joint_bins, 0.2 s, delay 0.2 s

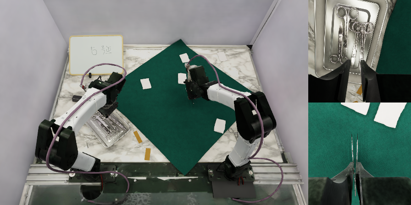R joints 23 102 62 -12 5 5, 392 -155 41, 58 15 -80, 26 -97 1, 7. L joints -23 82 63 -64 -27 -74, 252 250 110, 27 38 -89, 80 -60 -1, 22. Camera -172 45 946, 49 -1 -87, -1 -100 1

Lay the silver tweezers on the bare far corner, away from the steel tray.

128 128 128 128 129 128 0 128 128 128 128 128 128 62
